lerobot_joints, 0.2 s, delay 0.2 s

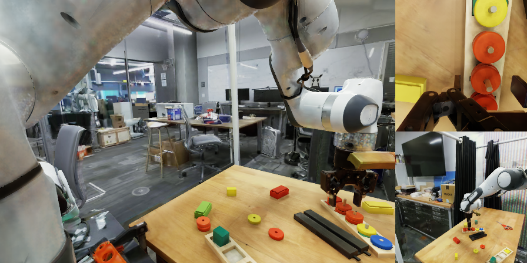R joints -18 49 4 -86 -4 134 -61, 689 -176 40, 0 0 -100, -74 67 0, 62. Camera 43 -293 366, 64 74 -20, 76 -65 -3
{"j1.pos": -18.1, "j2.pos": 49.5, "j3.pos": 4.2, "j4.pos": -85.5, "j5.pos": -3.9, "j6.pos": 134.4, "j7.pos": -60.9, "grip.pos": 73}

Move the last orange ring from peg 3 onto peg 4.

{"j1.pos": -19.5, "j2.pos": 45.9, "j3.pos": 4.0, "j4.pos": -89.2, "j5.pos": -3.8, "j6.pos": 133.8, "j7.pos": -62.4, "grip.pos": 73}
